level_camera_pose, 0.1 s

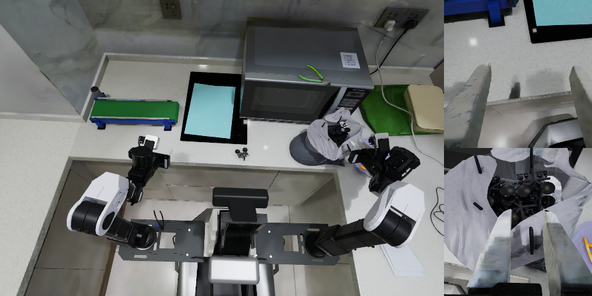R 500 758 419, -10 38 92, 99 0 11, 29. L -214 824 420, 20 50 84, 97 0 -23, 65. Camera 970, 2 89 46, 100 -2 0
R625690355490538592599500511029 L447706355520550584597500477065

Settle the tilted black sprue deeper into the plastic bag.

R626691354490538592599500511030 L445706355519551584597500478065
